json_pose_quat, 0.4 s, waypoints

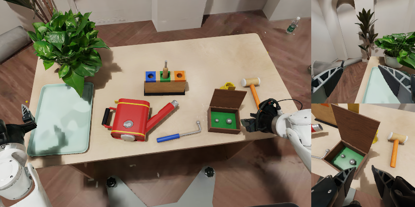R 396 -331 79, 53 20 -82, 34 -94 0, 41. L 432 518 213, 91 36 -19, 34 -93 -12, 82. Camera 93 63 817, 48 -4 -88, -8 -100 0
{"right": {"position": [0.396, -0.331, 0.079], "rotation": [0.053, -0.941, -0.166, -0.291], "gripper": 0.041}, "left": {"position": [0.432, 0.518, 0.213], "rotation": [0.156, -0.765, -0.098, -0.617], "gripper": 0.082}}

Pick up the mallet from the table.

{"right": {"position": [0.508, -0.440, 0.056], "rotation": [0.005, -0.955, -0.017, -0.297], "gripper": 0.042}}
